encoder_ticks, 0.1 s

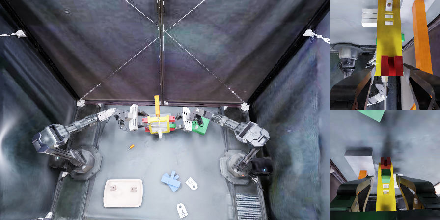R joints -45 6 23 -142 -44 -74, 235 -91 108, -5 55 -84, -100 -9 0, 43. L joints 43 -6 30 127 -36 73, 217 76 198, 7 -77 -64, 100 9 0, 42. Camera -241 -32 1236, 45 1 -89, 2 -100 0
1533,2118,2312,435,1543,1208,43,2536,1978,2388,3494,1639,2882,42

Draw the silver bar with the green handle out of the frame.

1550,2129,2312,444,1563,1211,44,2536,1978,2388,3494,1639,2882,0
